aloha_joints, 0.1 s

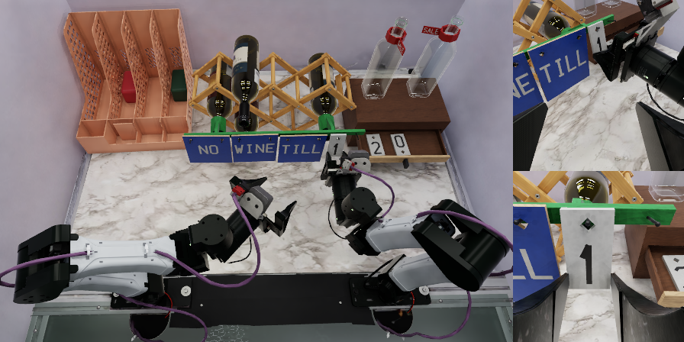R joints 40 81 12 78 39 -6, 321 -175 154, 99 2 11, 2 -100 1, 39. L joints -79 61 27 41 -34 3, 173 -10 236, 73 -67 9, -68 -74 0, 86. Camera -170 42 941, 49 -1 -87, -1 -100 0
[-1.371, 1.068, 0.464, 0.714, -0.595, 0.054, 0.99, 0.690, 1.415, 0.203, 1.356, 0.684, -0.103, 0.45]

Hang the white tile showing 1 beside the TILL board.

[-1.371, 1.068, 0.464, 0.714, -0.595, 0.054, 0.99, 0.689, 1.425, 0.203, 1.372, 0.682, -0.104, 0.00]
